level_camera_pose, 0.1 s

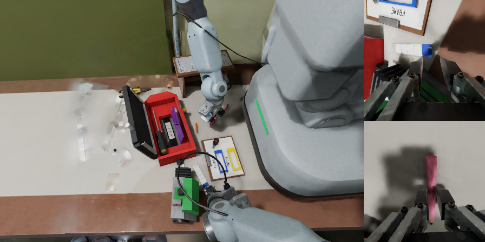R 162 898 601, 16 97 20, -77 0 64, 13. L 96 864 224, -4 86 50, 38 48 -79, 28. Camera 911, -1 84 54, 100 1 0
R540724400516597520423500564013 L524716306496586550538548421028

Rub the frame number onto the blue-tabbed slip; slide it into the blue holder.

R540724400516597520423500564000 L524717307496586550538548421027
